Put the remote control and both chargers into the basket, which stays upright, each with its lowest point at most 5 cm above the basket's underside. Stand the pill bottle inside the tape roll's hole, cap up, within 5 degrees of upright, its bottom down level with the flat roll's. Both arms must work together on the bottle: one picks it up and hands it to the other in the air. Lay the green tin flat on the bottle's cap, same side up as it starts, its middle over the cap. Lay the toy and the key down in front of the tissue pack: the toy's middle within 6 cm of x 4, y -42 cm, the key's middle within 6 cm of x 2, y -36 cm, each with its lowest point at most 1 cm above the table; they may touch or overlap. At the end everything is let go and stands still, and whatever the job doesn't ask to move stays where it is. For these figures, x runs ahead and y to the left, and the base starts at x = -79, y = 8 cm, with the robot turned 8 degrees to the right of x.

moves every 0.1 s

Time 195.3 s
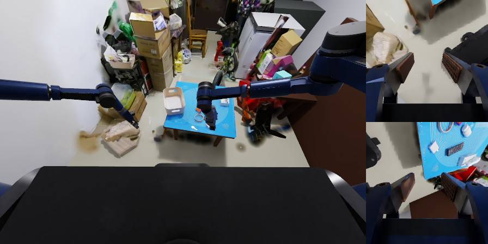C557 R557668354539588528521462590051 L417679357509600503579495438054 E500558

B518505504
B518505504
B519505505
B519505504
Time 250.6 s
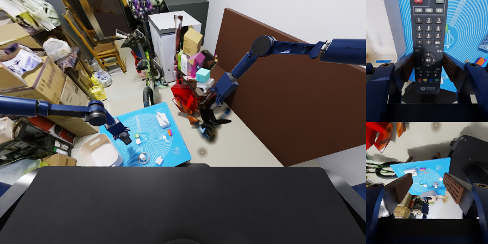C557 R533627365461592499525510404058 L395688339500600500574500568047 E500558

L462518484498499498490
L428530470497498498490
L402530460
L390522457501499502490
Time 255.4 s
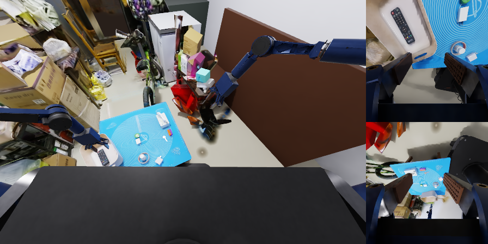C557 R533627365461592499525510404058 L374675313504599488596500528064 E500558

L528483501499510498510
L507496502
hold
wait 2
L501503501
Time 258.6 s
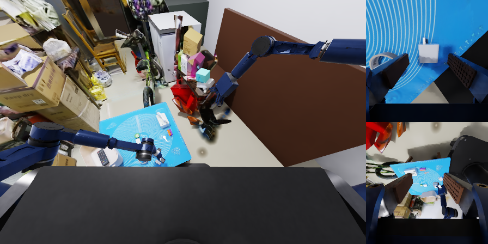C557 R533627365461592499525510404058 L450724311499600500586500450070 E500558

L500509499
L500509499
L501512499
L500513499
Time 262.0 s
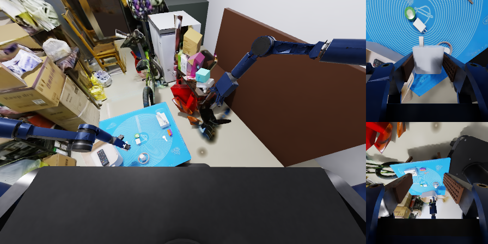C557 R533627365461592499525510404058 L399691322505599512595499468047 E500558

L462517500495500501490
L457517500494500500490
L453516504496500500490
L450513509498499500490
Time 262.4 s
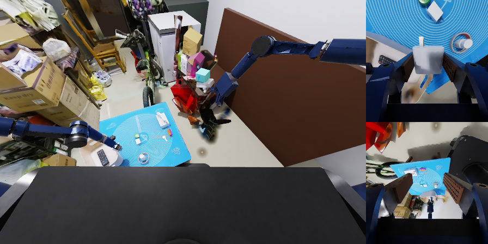C557 R533627365461592499525510404058 L380698323505600505594497467047 E500558

L448510513499498499490
L446507517502498499490
L446503520504498499490
L448500521505498500490
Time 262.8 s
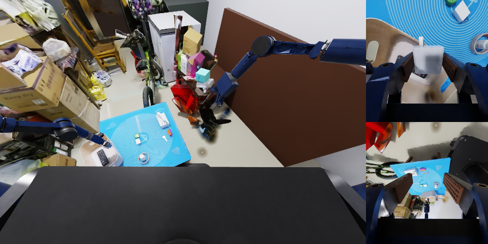C557 R533627365461592499525510404058 L358701331507599509595496468047 E500558

L452497521506498501490
L459496518505498501490
L468496514504498501490
L481497508503499501490
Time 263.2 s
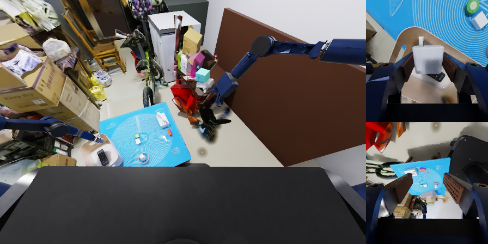C557 R533627365461592499525510404058 L342699338506599516595499470047 E500558

L493499502
hold
hold
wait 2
L499506501
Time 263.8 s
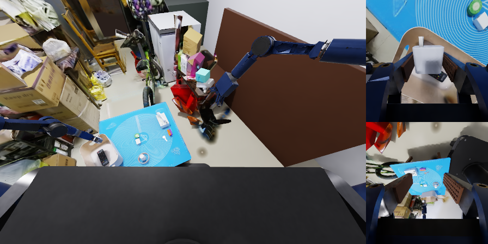C557 R533627365461592499525510404058 L341699339505598517596500470047 E500558

L498523503
L498543503
L500555500
L502556496
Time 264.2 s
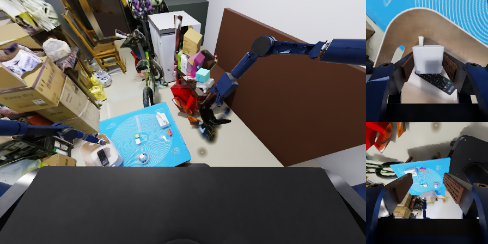C557 R533627365461592499525510404058 L339718340505598517595501470047 E500558

L505548495
L505530495
L503512497
L501502499
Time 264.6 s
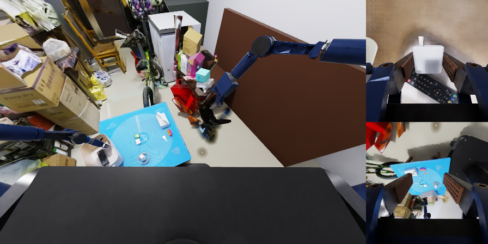C557 R533627365461592499525510404058 L341728339505598517596500470047 E500558

hold
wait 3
L500506500
L500512499
L500508499
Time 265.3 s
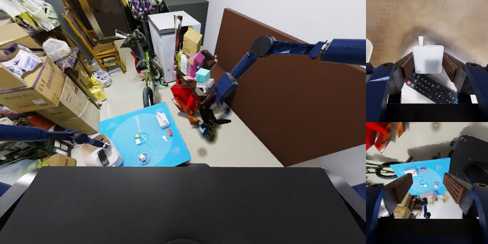C557 R533627365461592499525510404058 L341731339505598517595500470047 E500558

L501503500500500500514
L500501500500500500511
L500500500500500500509
hold
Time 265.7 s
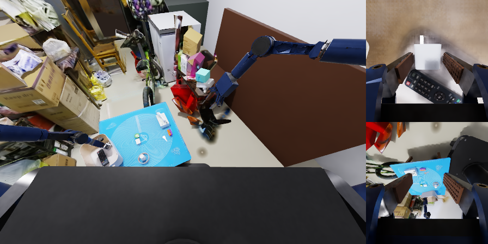C557 R533627365461592499525510404058 L340731339505598517596500471056 E500558

hold
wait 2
L500479500
L500459500
L496453501
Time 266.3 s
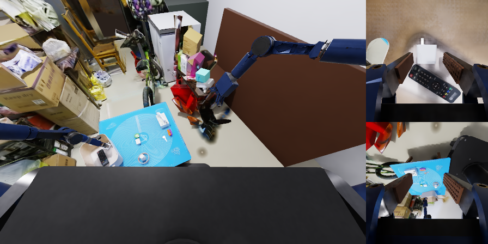C557 R533627365461592499525510404058 L341721338505598517596500471056 E500558

L497453501
L498453501
L498452501
L510452505497493498500
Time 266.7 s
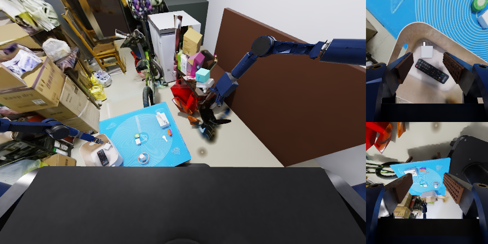C557 R533627365461592499525510404058 L341700338505599516596499473056 E500558

L523452508494485496500
L536459513494484496500
L545467514493485496500
L528482510497493498500
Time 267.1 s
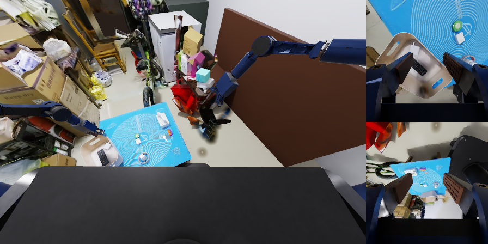C557 R533627365461592499525510404058 L356685342508599507600492495056 E500558

L508495507
hold
hold
hold
L501503501499499500500
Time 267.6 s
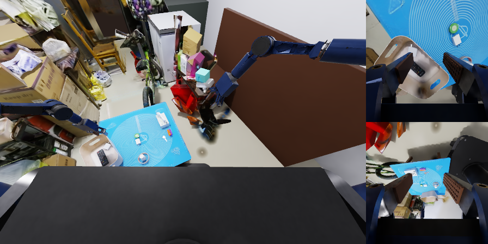C557 R533627365461592499525510404058 L357684343508599507600492496056 E500558

L505511506498496499500
L512521512496492499500
L520529515495490500500
L529535518494488500500
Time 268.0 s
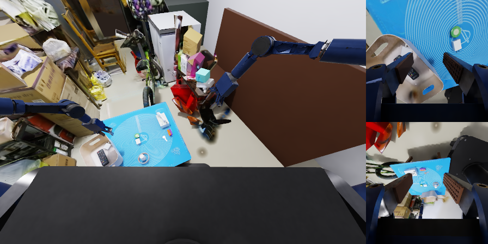C557 R533627365461592499525510404058 L363694348508600502599492510056 E500558

L538539517493486500500
L547539515493486500500
L550536512492486500500
L554532507492487500500
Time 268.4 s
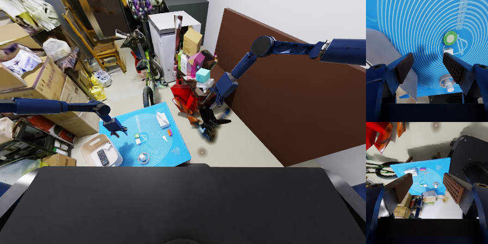C557 R533627365461592499525510404058 L381710353508599492594495533056 E500558

L553527502493488501500
L547521499494490501500
L538514498496493501500
L524508498498496500500
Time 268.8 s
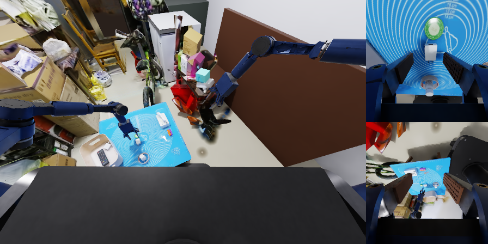C557 R533627365461592499525510404058 L399718353508599485588500547056 E500558

L509503499
hold
hold
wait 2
L500505499
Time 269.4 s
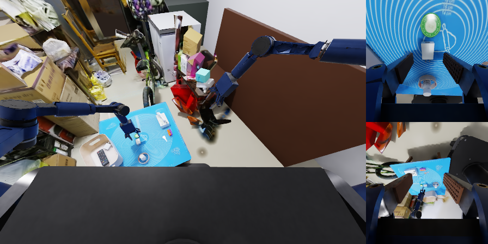C557 R533627365461592499525510404058 L400719353508598485588500547056 E500558

L501511498
L502513498
L502514497
L501510497
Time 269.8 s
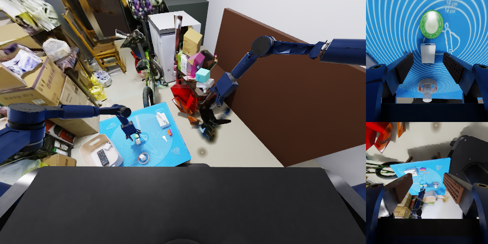C557 R533627365461592499525510404058 L400724353508598485588500547056 E500558

L501509497
L501512498
L502514497
L502514497
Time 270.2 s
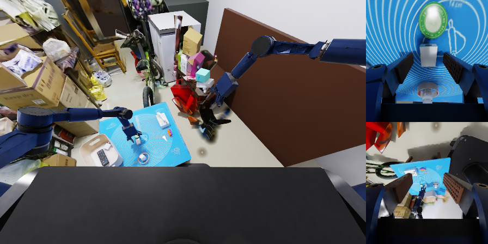C557 R533627365461592499525510404058 L400729352508598485588500547056 E500558

L502514497
L502512497
L502506498500500500460
L501501499500500500460
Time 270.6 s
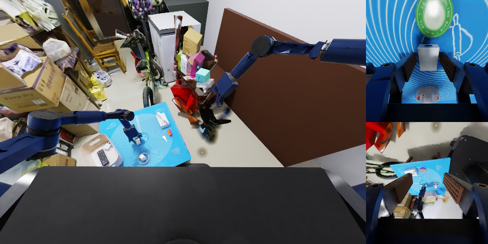C557 R533627365461592499525510404058 L401733351508598485588500547040 E500558

L500500500500500500460
L500500500500500500467
L500500500500500500467
L500500500500500500467
L501479500
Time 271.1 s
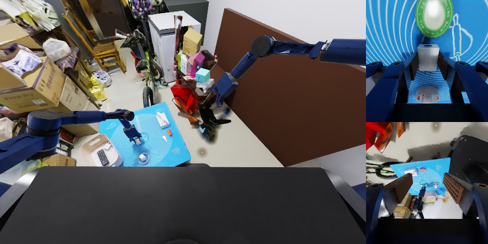C557 R533627365461592499525510404058 L402731350509598485588500547034 E500558

L500458500
L488451493500494498490
L481451483499487496490
L470459474499485497490
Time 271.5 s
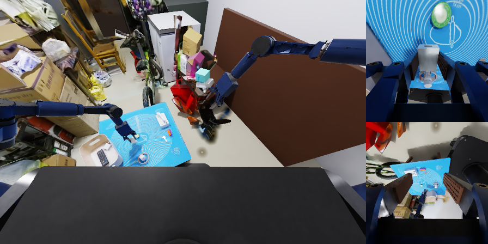C557 R533627365461592499525510404058 L397712345514598485581497558034 E500558

L464467469499484497490
L465470465498484497490
L465470465498484497490
L465470465499484497490
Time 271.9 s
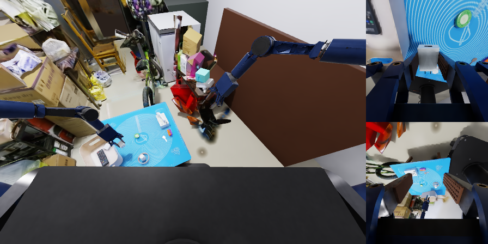C557 R533627365461592499525510404058 L384699330523596487564495576034 E500558

L465470465498483498490
L479483480499490499490
L493496496
hold
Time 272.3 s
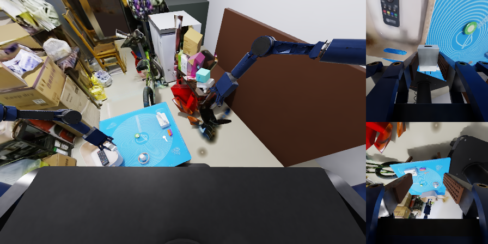C557 R533627365461592499525510404058 L376693323526596489554495584034 E500558

hold
hold
L498502495499496499490
L493507484497485497490
L485511473495473496490
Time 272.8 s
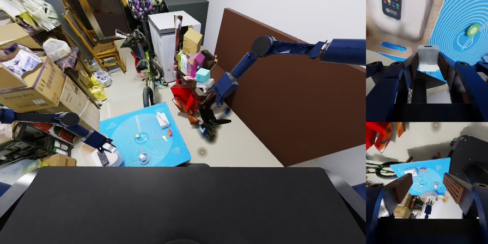C557 R533627365461592499525510404058 L376694318531595491540495592034 E500558

L476512470494467497490
L471510475495470500490
L476506483498480501490
L490502492499493500490
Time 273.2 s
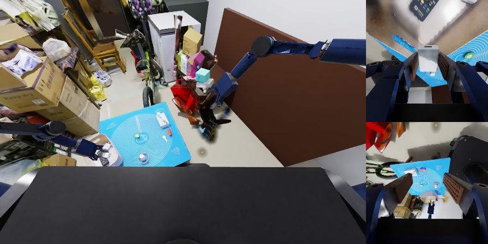C557 R533627365461592499525510404058 L366698310534594499504500600034 E500558

L498501498
hold
hold
hold
L499506500
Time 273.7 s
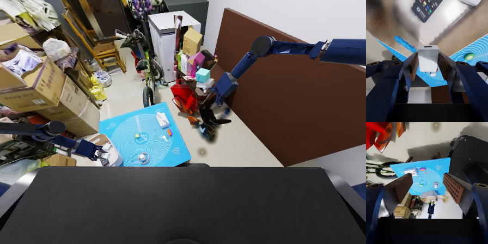C557 R533627365461592499525510404058 L365698310534594498504500600034 E500558

L497523502
L498542504
L500554501
L503556497
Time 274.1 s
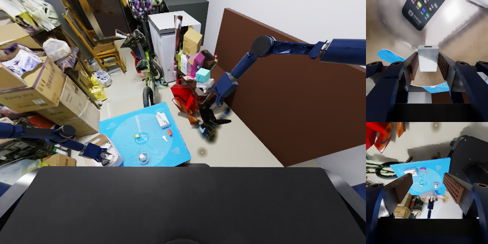C557 R533627365461592499525510404058 L364717311534594499504500600034 E500558

L506547494
L506530495
L504512497
L501503499
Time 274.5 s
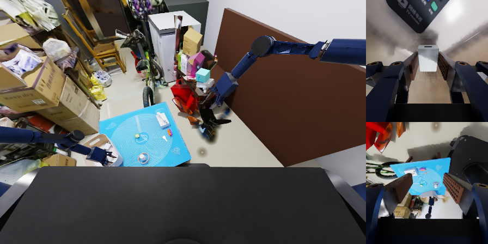C557 R533627365461592499525510404058 L366727310535594498504500600034 E500558

hold
hold
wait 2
L500506499
L501511498
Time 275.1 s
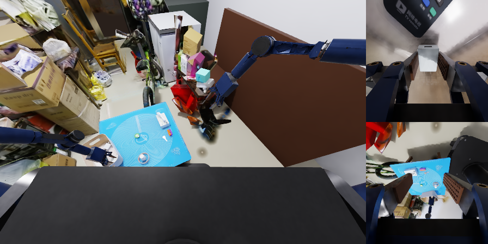C557 R533627365461592499525510404058 L365729310534594499504500600034 E500558

L501507498
L501502499500500500514
L500501500500500500512
L500500500500500500511
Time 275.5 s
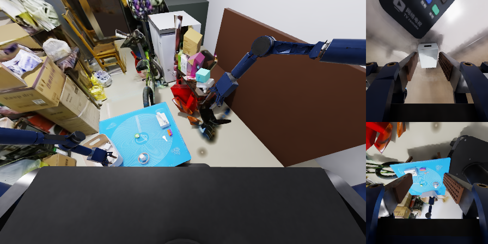C557 R533627365461592499525510404058 L365730310534594499504500600042 E500558

hold
hold
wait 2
L500480500
L500460500
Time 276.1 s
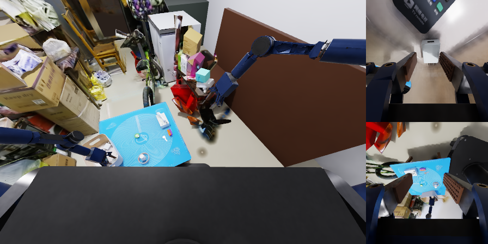C557 R533627365461592499525510404058 L366725308535594498503501600044 E500558

L499453501
L498453501
L498453501
L498453501
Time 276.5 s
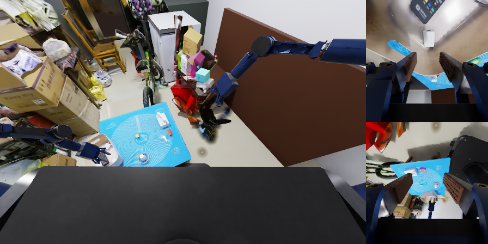C557 R533627365461592499525510404058 L366705309534594498503501600044 E500558

L504453513500492501500
L509452526500484501500
L515460535500484500525
L518467542501483501525
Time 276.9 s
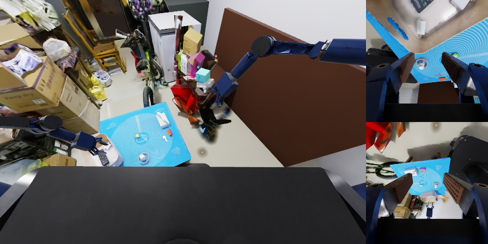C557 R533627365461592499525510404058 L371686320533594505479502598058 E500558

L511483526501491501517
L503496506
hold
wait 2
L500502503
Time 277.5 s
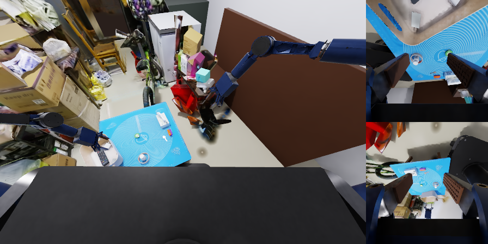C557 R533627365461592499525510404058 L373683325533594507476501597068 E500558

L500510512500499500500
L501520523500498500500
L504528531500497500500
L509534537501496500500
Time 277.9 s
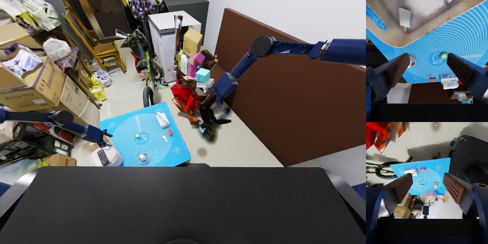C557 R533627365461592499525510404058 L373693335532594508472501596068 E500558

L514538540501496499500
L520539540500496499500
L524538540500495500500
L528536536500496500500
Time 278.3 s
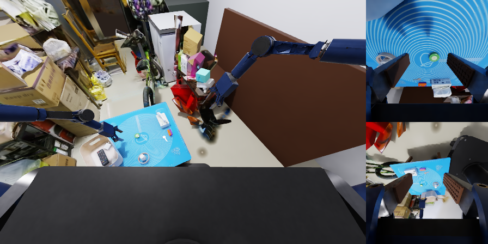C557 R533627365461592499525510404058 L381710353531594512465500594068 E500558

L529531530500497499500
L527524524501497499500
L522518517
L515510508500499500500
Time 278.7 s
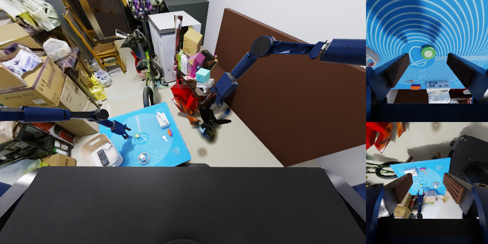C557 R533627365461592499525510404058 L390719362531594513461500592068 E500558

L505504503
hold
hold
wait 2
L502505500
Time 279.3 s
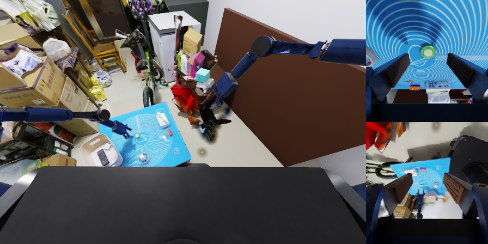C557 R533627365461592499525510404058 L391720363531594513461500592068 E500558

L504511501
L505513500
L505513500
L504509500
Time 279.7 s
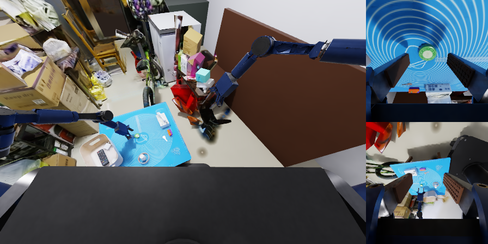C557 R533627365461592499525510404058 L393725364531594514461499592068 E500558

L504509500
L505512501
L505513502
L505513502
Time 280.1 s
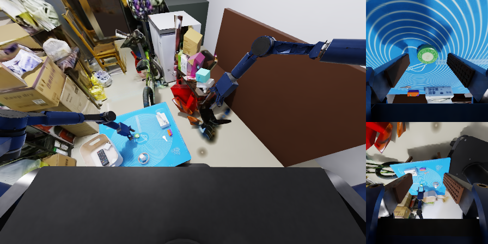C557 R533627365461592499525510404058 L394729365531594514461499592068 E500558

L505513501
L505512500
L503506500500500499460
L501501500500500499460
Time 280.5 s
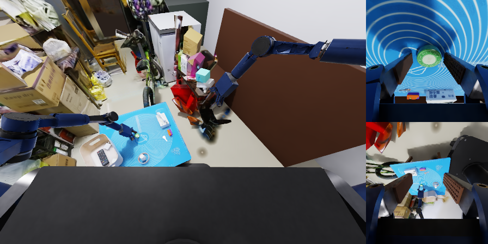C557 R533627365461592499525510404058 L396733365532594514461500592052 E500558

L500500500500500500460
L500500500500500500460
L500500500500500500460
L500500500500500500460
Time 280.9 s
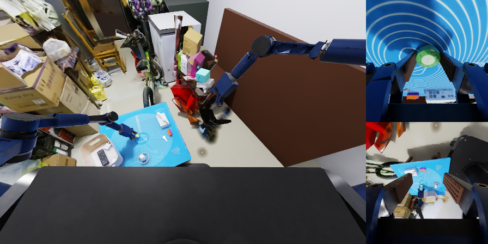C557 R533627365461592499525510404058 L396733365532594514461500592045 E500558

L500479500
L500458500
L505451489499509500490
L509451478498516501490
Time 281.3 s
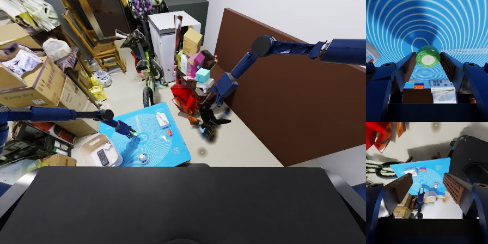C557 R533627365461592499525510404058 L398717360533594509468502595045 E500558

L505473488499509500490
L499493499
hold
hold
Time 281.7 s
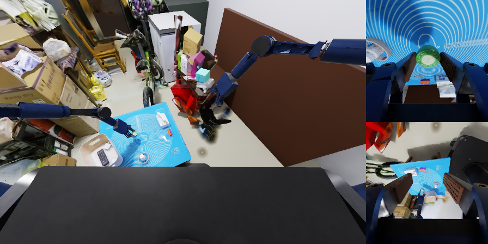C557 R533627365461592499525510404058 L399712359533594507474502596045 E500558

hold
L508502487500508501490
L527506453499527502490
L542506421499546501490
L545502409500555498490
